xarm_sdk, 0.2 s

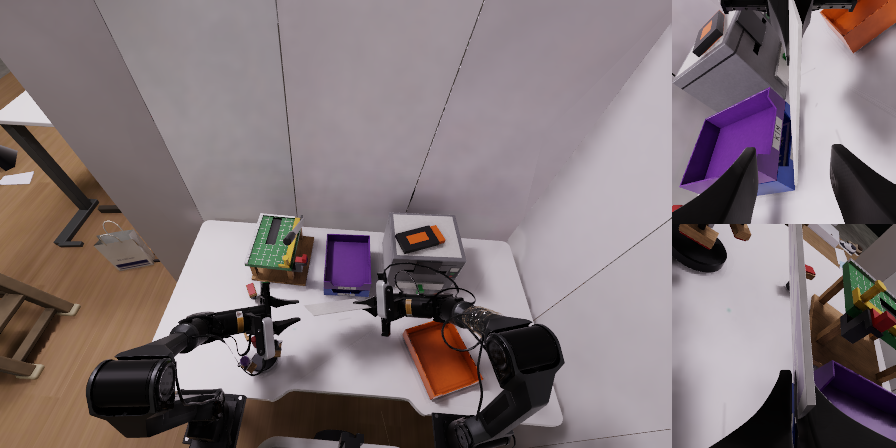R 277 -34 153, 15 90 -41, 79 14 60, 2. L 225 131 190, 40 -85 -33, -79 -14 -59, 39. Camera -99 12 972, 62 4 -79, 8 -100 2
right.set_servo_cartesian([277.2, -34.3, 152.9, 124.8, -43.5, 144.7])
right.set_gripper_position(14)
left.set_servo_cartesian([224.6, 130.8, 190.0, -119.3, -47.2, -132.3])
left.set_gripper_position(334)

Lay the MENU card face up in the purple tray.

right.set_servo_cartesian([279.5, -35.7, 148.9, 125.5, -44.0, 144.2])
right.set_gripper_position(0)
left.set_servo_cartesian([223.0, 129.6, 187.0, -119.6, -48.3, -132.8])
left.set_gripper_position(341)
